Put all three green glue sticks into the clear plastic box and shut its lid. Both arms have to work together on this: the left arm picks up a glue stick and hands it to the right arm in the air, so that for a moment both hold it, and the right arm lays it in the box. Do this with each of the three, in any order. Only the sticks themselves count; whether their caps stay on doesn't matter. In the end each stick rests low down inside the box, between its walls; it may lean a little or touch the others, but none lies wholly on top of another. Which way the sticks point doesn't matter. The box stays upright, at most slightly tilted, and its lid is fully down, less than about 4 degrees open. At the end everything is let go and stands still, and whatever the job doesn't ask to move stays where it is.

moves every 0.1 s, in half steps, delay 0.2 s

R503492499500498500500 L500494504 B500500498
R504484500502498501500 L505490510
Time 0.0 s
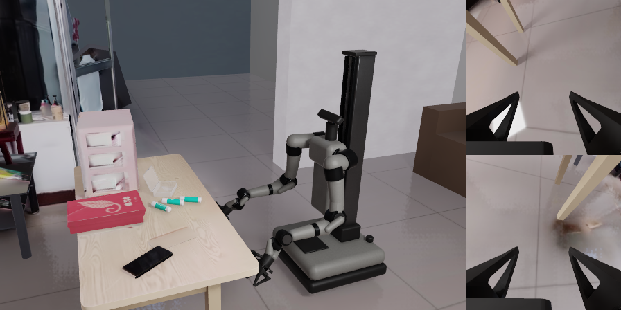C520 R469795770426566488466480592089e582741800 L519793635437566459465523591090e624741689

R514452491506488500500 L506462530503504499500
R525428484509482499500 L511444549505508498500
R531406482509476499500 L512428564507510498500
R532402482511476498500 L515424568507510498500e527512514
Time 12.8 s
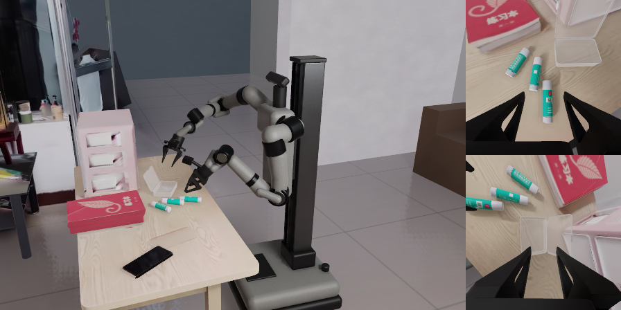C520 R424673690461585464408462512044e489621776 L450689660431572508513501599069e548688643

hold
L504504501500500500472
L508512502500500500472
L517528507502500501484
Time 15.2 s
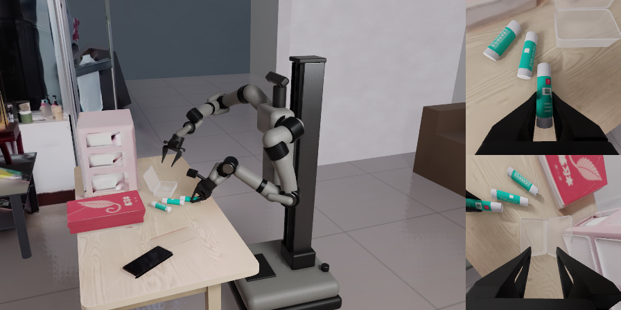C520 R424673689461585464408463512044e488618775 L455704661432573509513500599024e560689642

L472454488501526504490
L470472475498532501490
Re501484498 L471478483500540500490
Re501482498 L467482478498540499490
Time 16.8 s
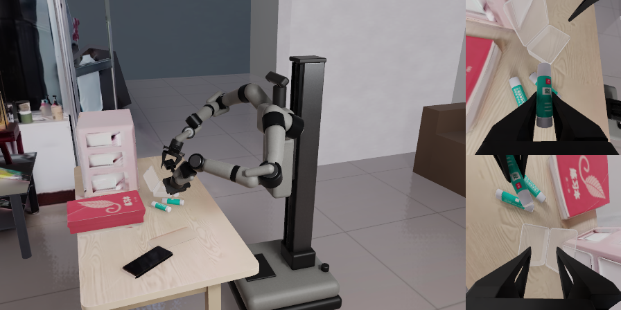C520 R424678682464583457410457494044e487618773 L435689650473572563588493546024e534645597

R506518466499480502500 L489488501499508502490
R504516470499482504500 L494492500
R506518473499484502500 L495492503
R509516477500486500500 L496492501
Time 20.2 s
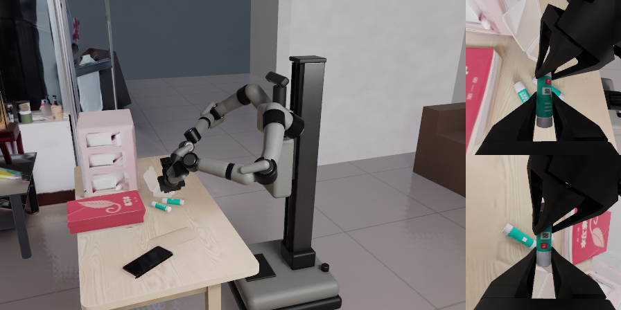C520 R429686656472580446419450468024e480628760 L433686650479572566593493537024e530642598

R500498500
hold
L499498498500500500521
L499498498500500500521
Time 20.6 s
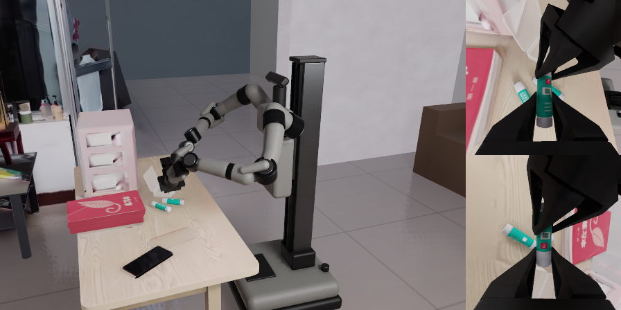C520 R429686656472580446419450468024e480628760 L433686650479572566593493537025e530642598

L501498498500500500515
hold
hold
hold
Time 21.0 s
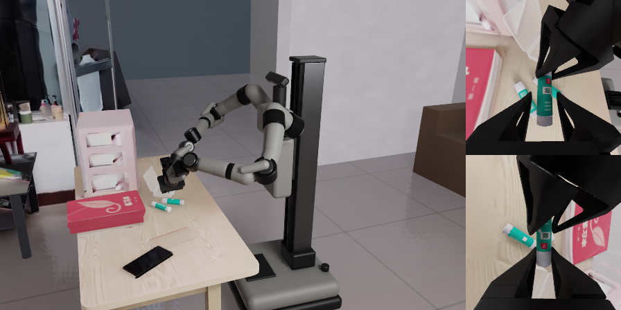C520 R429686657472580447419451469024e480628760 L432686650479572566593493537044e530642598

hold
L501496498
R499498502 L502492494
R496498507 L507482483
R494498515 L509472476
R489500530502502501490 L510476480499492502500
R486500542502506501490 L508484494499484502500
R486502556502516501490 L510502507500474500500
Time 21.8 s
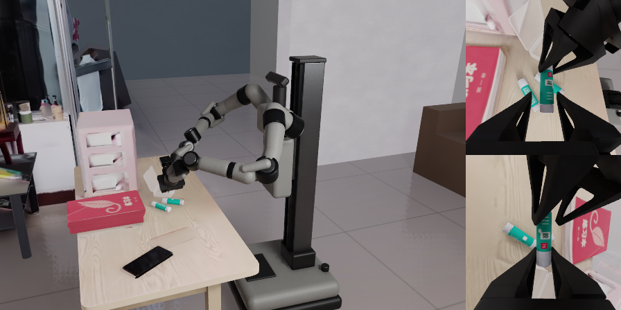C520 R428686658472580447419450468024e480627761 L433683646477572566592494539044e531641596

R488506569502526499490 L512520510499468496500
R492508556502522499490 L514518510499478496500
R490508555504522499490 L509512513501478498500
R487508565504528501490 L504510514500472500500
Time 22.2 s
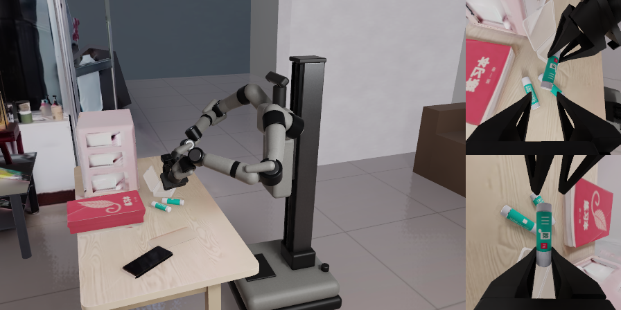C520 R426687668466580451416451477024e483625766 L433682647465572560584496554044e535643595

R490506557504524501490 L510514515501480498500
R490510562504524499490 L510514522502480499500
R491508566504528499490 L506512516500472500500
R492506558504522499490 L508510521501480498500
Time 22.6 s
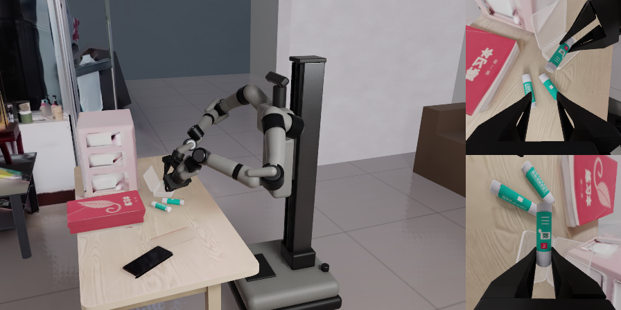C520 R424688679458581459414450490024e486625770 L434684648455572552574498567044e536649597

R494510548502518499490 L511514526503478497500
R495510546502520501490 L507512519500468500500
R496508534502514501490 L509510526502480499500
R502514515 L511514526503482497500
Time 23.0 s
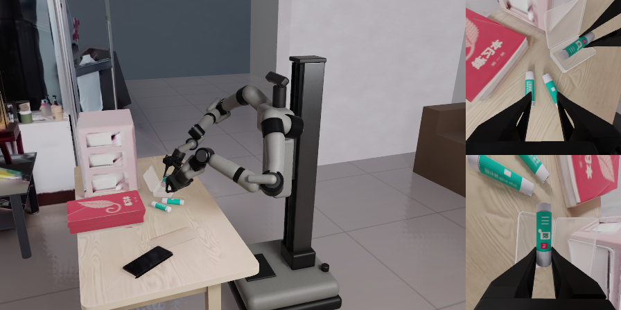C520 R422690690452582467413450502024e488625773 L433685649444572541559500581044e537657602

R501516502 L509512519500472500500
R499514502 L510514530502466501500
R498510501 L510518530502466499500e505568591
L508514523502470501500e504552580
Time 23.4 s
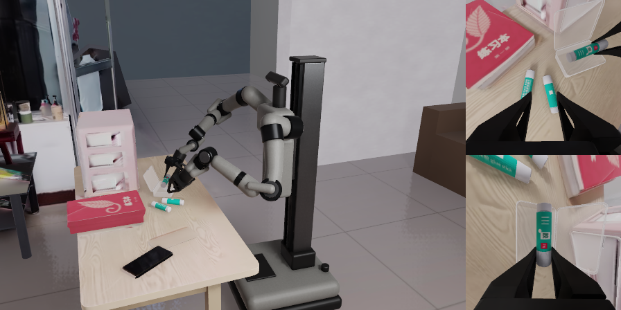C520 R422693693451582470413451506024e489626774 L434687652437572529543501590044e537669613

L508510523502478501500
L508508517502490499500
L505508510
L505512504e508510517
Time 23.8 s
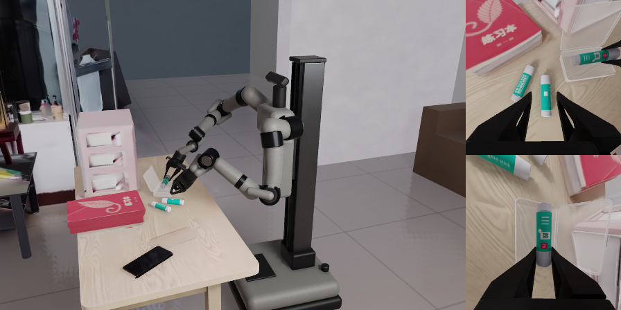C520 R422693693451582471413450506024e489627774 L435690655432571517524500597044e538679627

L503518503e510510517
L507514510
L505508510
L503506505
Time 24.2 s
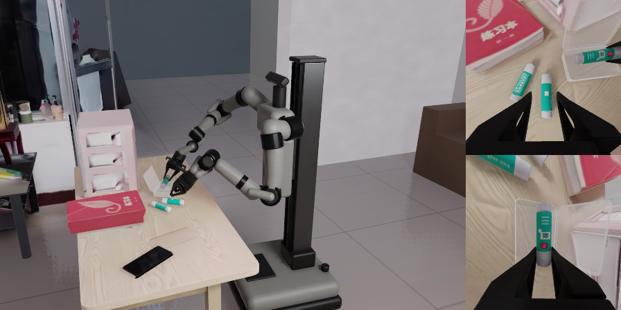C520 R422693693451582470413450506024e489627774 L435693655432571515523501597044e539681629

L503506505
L503502505
L503502505
L503502505
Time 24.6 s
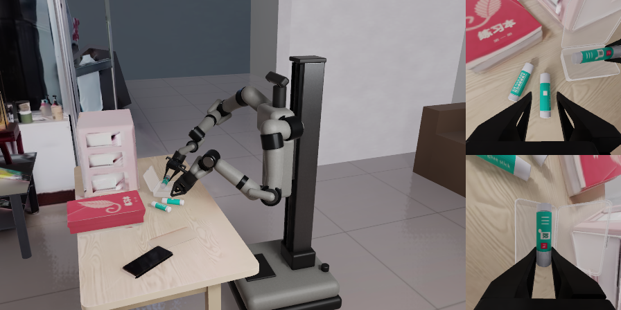C520 R422693693451582470413450506024e489627774 L435693655432571516523501597044e539681630

L503502505
L503502505
hold
hold
hold
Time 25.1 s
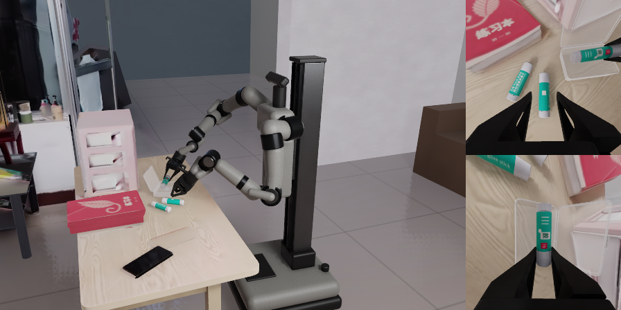C520 R422693693451582470413450506024e489627774 L435693656432571516524500597044e539681630

hold
R498502501 L500502500
R493506502502500499490 L500506500
R483518501504500499490 L500514500
R477526502507500498490 L500524500
R482526499 L502534499e514506508
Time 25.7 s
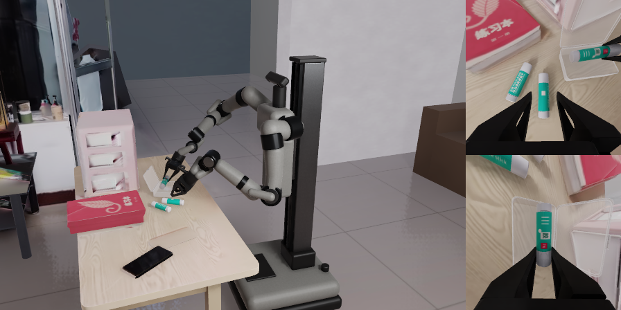C520 R420695694450582471414450506024e488628774 L435693656431571517524500597044e540681630

R487520496502500499490 L501536496499498498500e516508511
R493518496 L502534501
R496518499 L499530502
R501514498 L499518498
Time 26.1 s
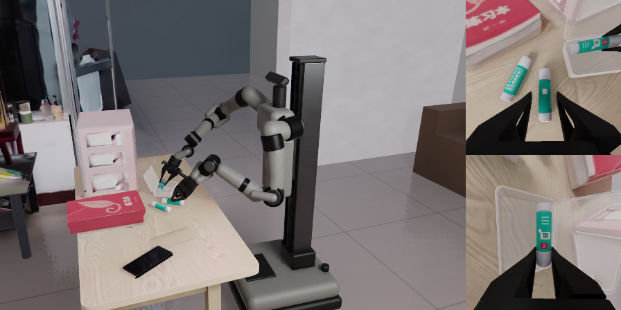C520 R416700694450583474414450505024e487630771 L435700656432572516523501597044e542682631

R502508501 L501512498
L501506498
L501504498
R504500499501500498514 L501502498500500500468
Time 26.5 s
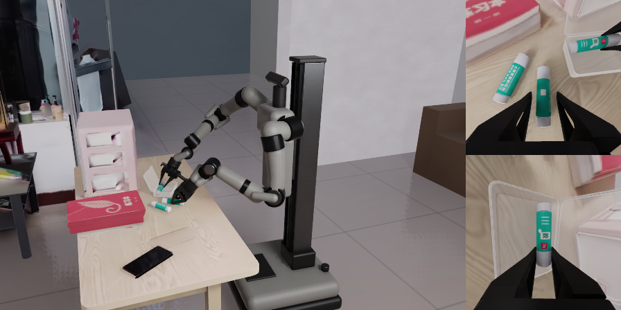C520 R416702694450583474414450505024e486631770 L435703656432571516523500597044e543683631

R504500499501500498508 L501502498500500500468
R502500501500500500505 L501502496498500499481
L503502497498500499488
L502502499498500499488
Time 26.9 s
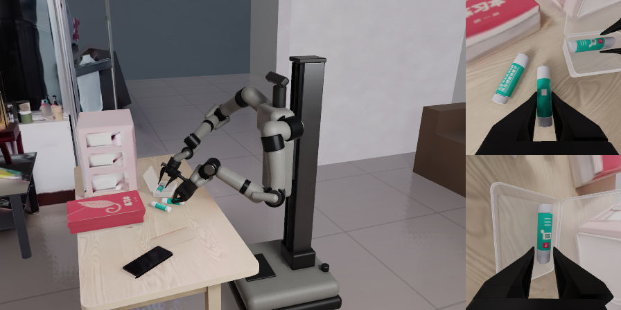C520 R416702694451583474414450505032e486631770 L435703656432571516523500597025e543683631

L502502499498500499488
L501496498
L502488499
L501466498
L501452498
L494446498502510501490
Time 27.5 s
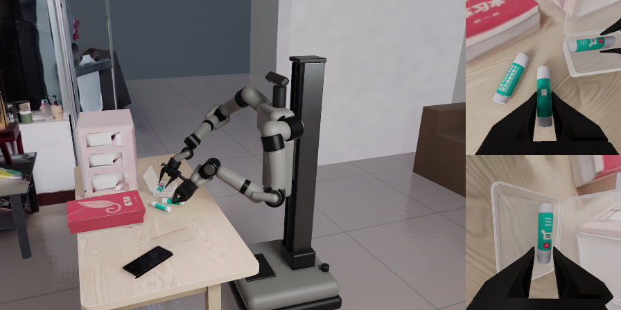C520 R416702694451583474413450505032e486631770 L436703656432572516524500597024e543683630

L486444498505522504490
R502494499 L488458492503532503490
R506488500 L491472487499536502490
R515472500 L489472488501538502490
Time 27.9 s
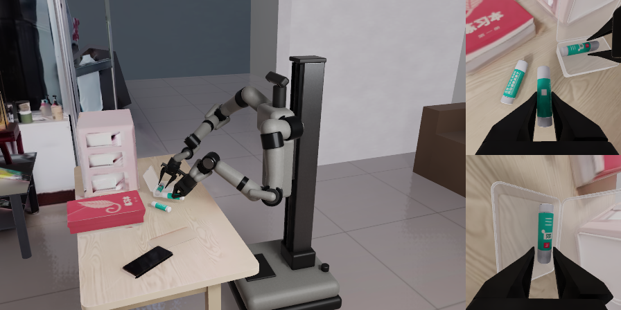C520 R416702694451583474413450505032e486631770 L436696656436573524534498594024e540678625

R521462506 L489476487502538501490
R518458487498490499500 L489476487500538500490
R515460469496480499500 L491474489500538500490
R515466448494470498512 L490474491502538501490
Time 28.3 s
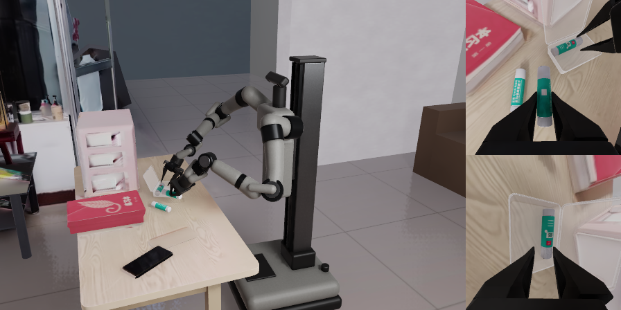C520 R420697692452583473413451503032e487629771 L434693654445572541557497582024e538666609

R512466435494466500512 L489474488502536501490
R504476457496478501508 L492480491499522502490
R503480461496480501500 L491478493499520502490
R506482456494478498500 L494482500502524501490
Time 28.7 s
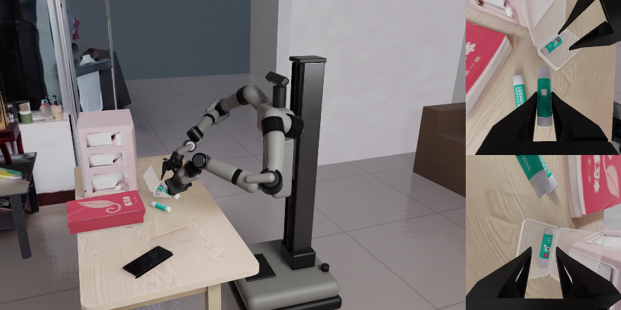C520 R423691683459582461413451489043e486625771 L434690652458573555576495565024e535653600

R507480454494478500500 L489480495501522502490
R503484470496486501500 L491482495499514504490
R500486479498490499500 L495484503499514502490
R500486477498488499500 L495486503502514501490
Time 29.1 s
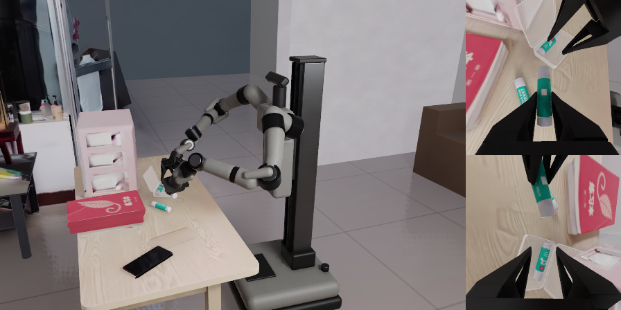C520 R424689675465581453415451478043e485624770 L433689651466572560584494554024e533648598

R499484475498488501500 L492484500501514502490
R498484479498490501500 L493484502501512502490
R499488483498492501500 L494484505501510502490
R499486483498492501500 L494486507501510502490
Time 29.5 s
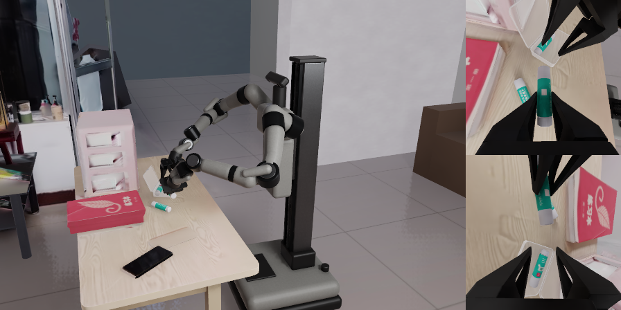C520 R425688671470581449417451473043e484624769 L433688650472572563588493546024e532646598

R499488483498494499500 L494486507501510502490
R498488485498494501500 L494486505501510502490
R498488487498494501500 L491482508501512502490
R498492493 L493484510501510502490
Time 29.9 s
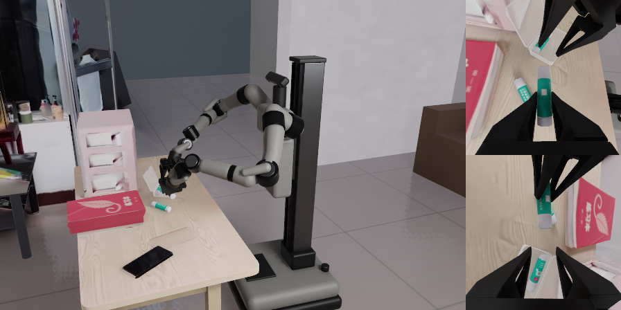C520 R426687669472580447418451469043e484625768 L433688648476572565591493542024e531644598

R495492496 L492484512501504504490
R497492497 L494488513
R497492497 L497490512
R499494498 L497490512
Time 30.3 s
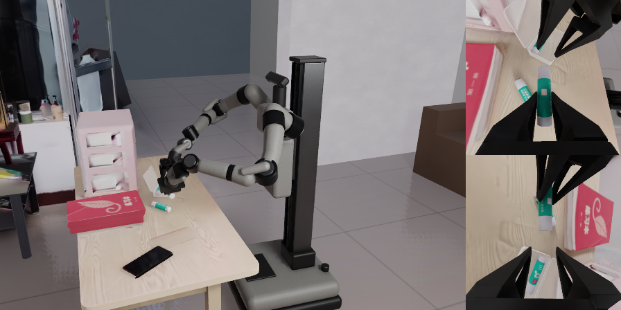C520 R426686668473580446419451468043e484625767 L433687648479573565592492538024e530644598

R499496498 L497490510
L497490510
L498492508
L496494505
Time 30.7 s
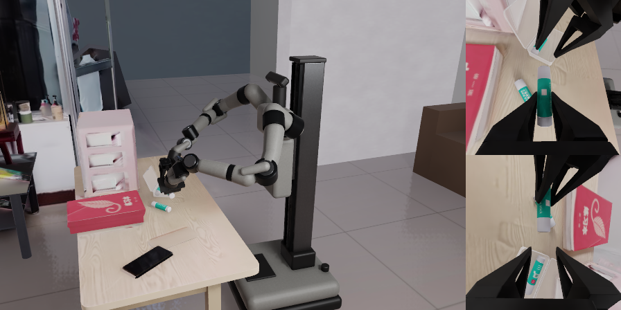C520 R426686667473580446419451468043e484624767 L432687648479572566592493538024e530644598

L499496502
hold
hold
hold
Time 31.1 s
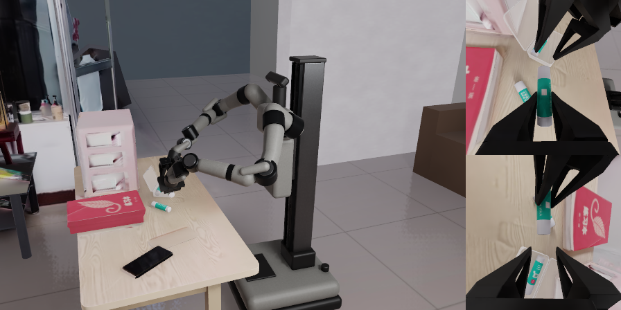C520 R425685667473579446419451468043e483625767 L432686649479572566592493538024e530644598

hold
R502500494
R503500488
R510504472
R514508460
R518512453502498501500
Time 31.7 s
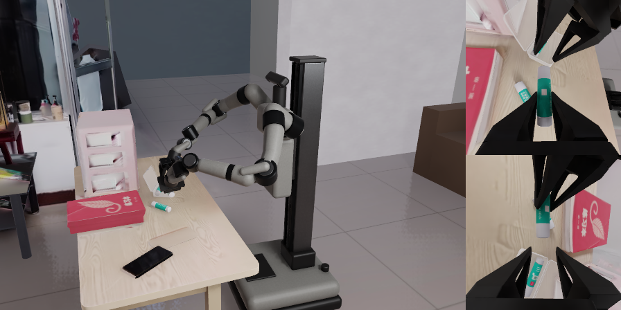C520 R426685665473579445419450468043e483625766 L432686649478572566592493537024e530644598

R517510455
R508506471
R504502485
hold
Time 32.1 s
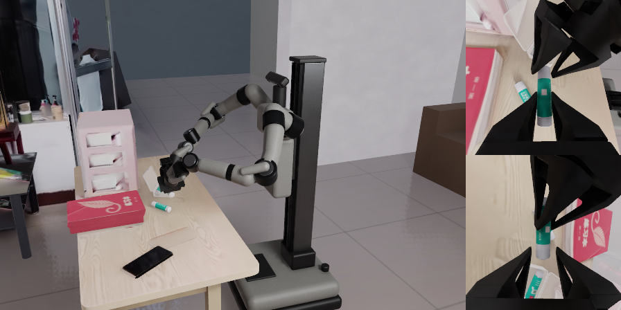C520 R428687657473580446420450467043e480628761 L432686649478572566592493537024e530644598

R501504502
R501504502500500500468
R501504502501500498468
R501502502501500498481
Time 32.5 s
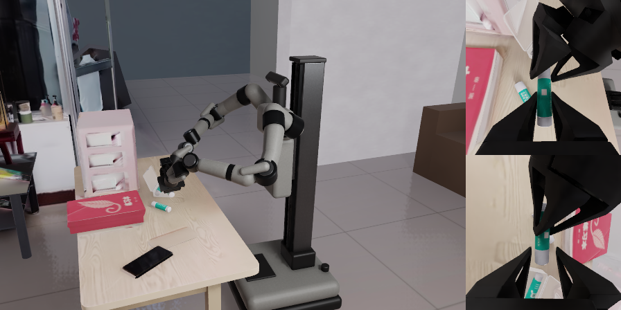C520 R429687656473579446420450467037e480629759 L432686649478572566592493537024e530644598

R499500502500500500488
R499500502500500500488
R499500502500500500488
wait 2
L500498500500502500521
L500498500500502500521
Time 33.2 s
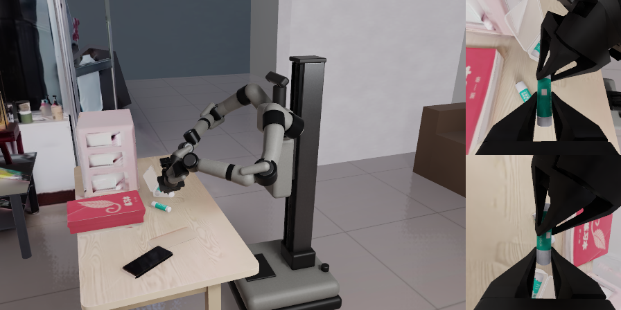C520 R429687656473580446420450466024e480629759 L432686649478572566592494538024e530644598

L500500500501500498516
R503498497
R503498497
hold
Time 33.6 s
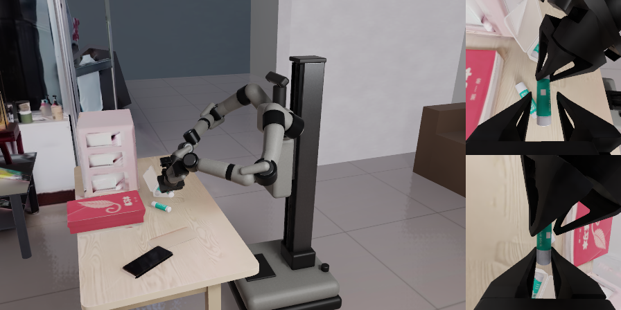C520 R428687656473580446420450466024e480629759 L432686650478572566593494537044e530644598

hold
L501496496
R499498502 L502492492
R495498509 L504480480
R493498517 L508470471
R488500534502506501490 L499478466498486501500
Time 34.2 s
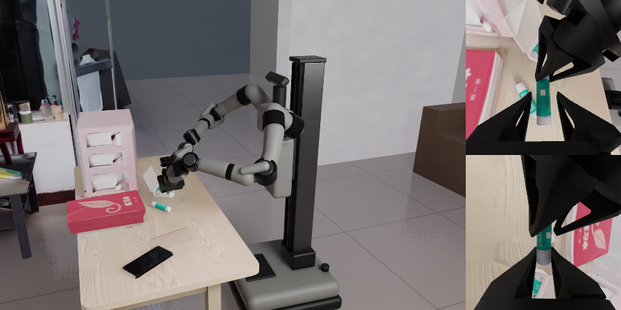C520 R429687656474580446420450466024e480629760 L432685650479572567593493536044e530643598

R485500546502510501490 L494490477497478503500
R485500558502520501490 L490508493499472504500
R485504575504530501490 L489522495499466502500
R490504557502524499490 L492520498500476500500
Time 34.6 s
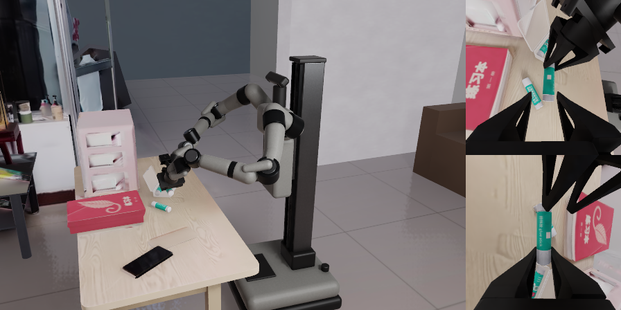C520 R427688662471580447419450469024e481627763 L431681645471572563589496545044e532642596

R492504556502524499490 L491514502499478502500
R489502568504530501490 L485512502499472504500
R492502558504524501490 L490510505501478502500
R489504559504524501490 L492514506502478501500
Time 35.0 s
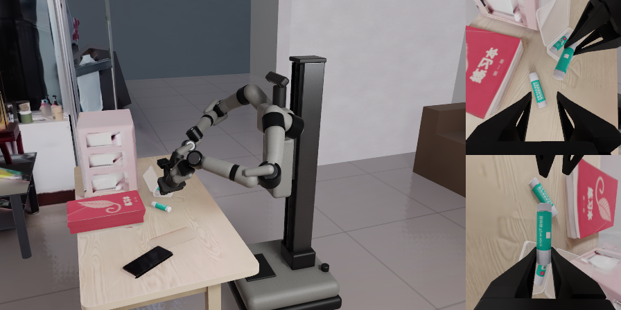C520 R426689674463581455415451483024e484626768 L429685643458573554578498562044e534647597

R490502555502526501490 L488510499499474502500
R493502554502524501490 L488510505501478502500
R495502538502516501490 L496508507502488501500
R497502530502512501490 L495508503502488501500
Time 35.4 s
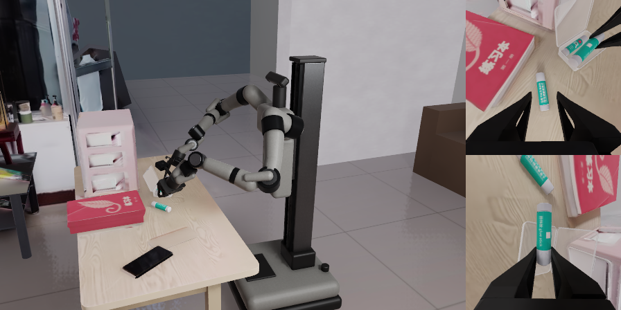C520 R424690685455581463413451496024e487625772 L426688643449573546567500574044e533653601

R496502528502512501490 L494504500499486502500
R496504528502512501490 L495506503501486502500
R495504524502510499490 L497506503502488501500
R497506516502506501490 L498510499500492500500
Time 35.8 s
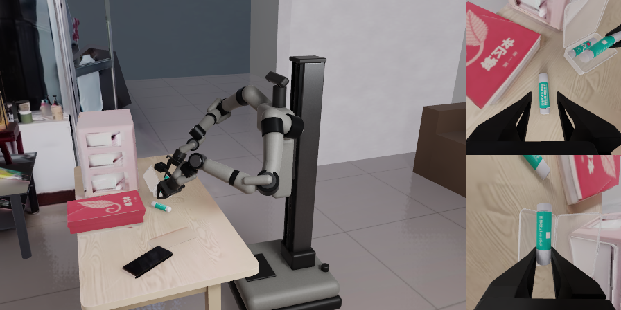C520 R423691690452582468413450503024e488625774 L425690643444572541560501580044e533657604

R495508509 L499510502
R498512506 L500514500
R497508503 L500512500
R497504503 L498510499
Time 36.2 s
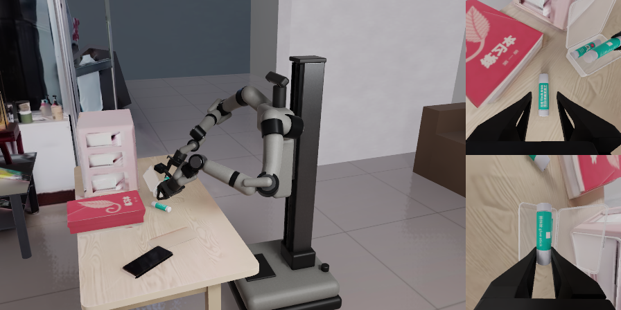C520 R423692692451582470413451505024e489626774 L425691643443572539557500582044e533660605

R497504503 L499510498
L499508498
L498506499
L499502498
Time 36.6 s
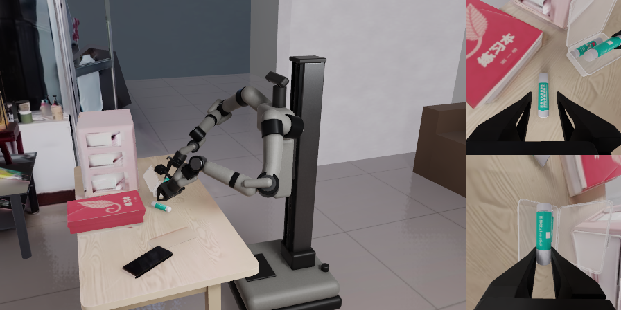C520 R423693693451582471413450506024e489627774 L425693643443572539557500582044e533660606

hold
hold
hold
hold
hold
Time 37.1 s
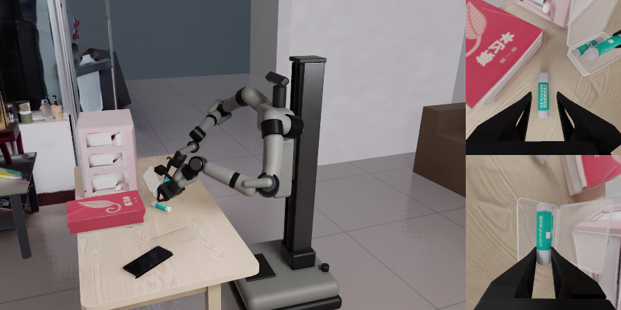C520 R423694694451582471414450506024e489627774 L425693643443572539556500583044e533660606

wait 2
R500502500 L500502500
R498506499 L500504500
R496520499 L500514500
R494532500502498499490 L499524498
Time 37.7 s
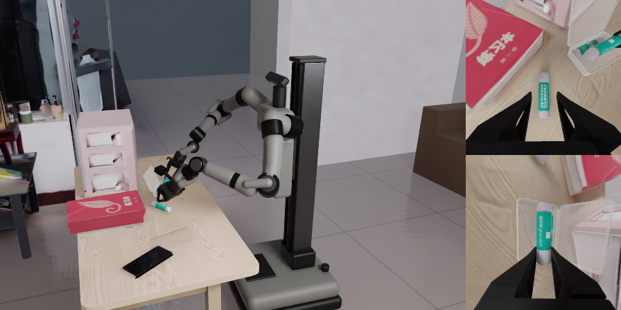C520 R423694693450582471414450506024e489627774 L424694643442572539556501583044e534661606

R494534500 L501534498
R494526498 L502536501
R493514496 L503532503
R490510499 L501532502
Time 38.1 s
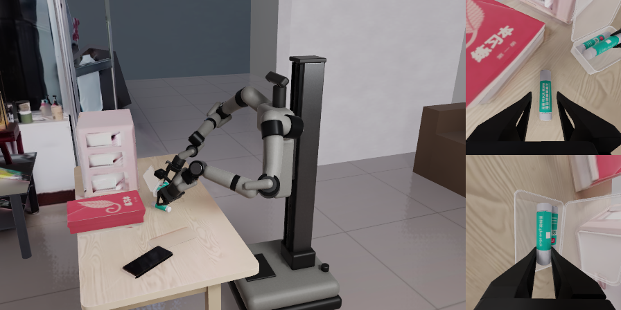C520 R421700694450582472414449505024e488630773 L424698643442572538556501583044e534662607

R491504502 L501522502
R496502501 L501512502
hold
hold
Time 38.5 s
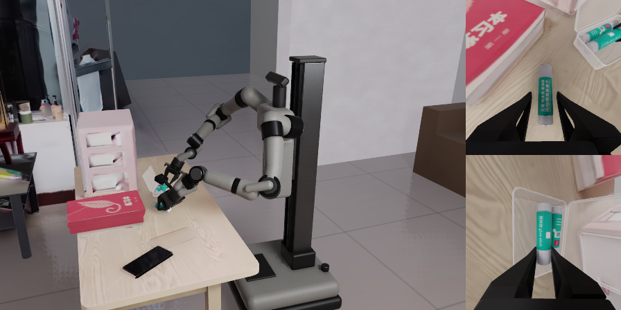C520 R420702693450582471414450505024e488631772 L424703643442572538556501583044e535663607

R499500502501500498514 L502502501500502500467
R499500502501500498508 L502502501500502500467
R499500502500502500505 L502502501501500498481
L502502501501500498488
